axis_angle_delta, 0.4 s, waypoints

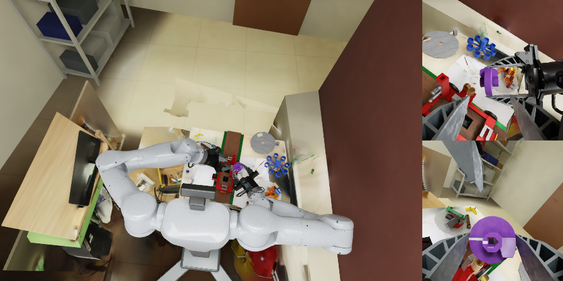R 330 -155 199, 84 50 -23, 54 -70 47, 52. L 322 -97 239, 11 -77 -63, -85 -40 34, 51. Camera -155 -47 1355, 48 3 -88, 10 -99 2

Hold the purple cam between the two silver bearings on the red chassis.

right position: -0.3 1.1 0.3; rotation: 0.35 -0.81 0.46 2.3; gripper: 1.0
left position: 0.0 0.0 0.0; gripper: 5.0
